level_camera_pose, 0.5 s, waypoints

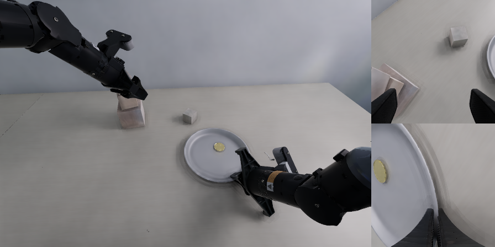R 131 429 233, -35 75 56, 39 66 -65, 2. L -147 252 403, 38 81 45, 73 3 -68, 75. Camera 443, -1 69 72, 100 2 0
R533607308465575556539566435002 L463563351538581545573503432075

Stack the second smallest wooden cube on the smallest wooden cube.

R533607308465575556539566436000 L446550352553574542560503420077
